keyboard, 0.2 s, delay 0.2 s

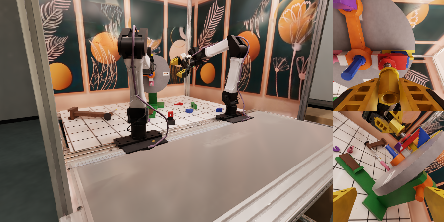R 58 50 1254, -92 28 -27, -39 -64 66, 92. L -106 22 1155, 1 -4 100, -3 -100 -4, 24. Camera 328, 0 26 96, 100 0 0

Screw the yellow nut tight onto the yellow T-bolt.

L> x12
